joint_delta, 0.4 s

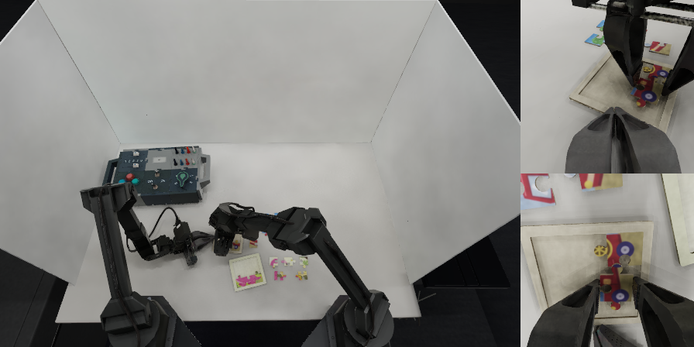R joints 53 45 -4 -1 51 151, 278 91 17, -2 -2 -100, -99 12 2, 27. L joints 10 49 48 75 -70 7, 298 147 13, 36 -86 -37, -92 -38 -1, 0. Camera -109 -4 1018, 56 -2 -83, -2 -100 2

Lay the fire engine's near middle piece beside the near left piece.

R459423610500449440493 L500510503492519502500
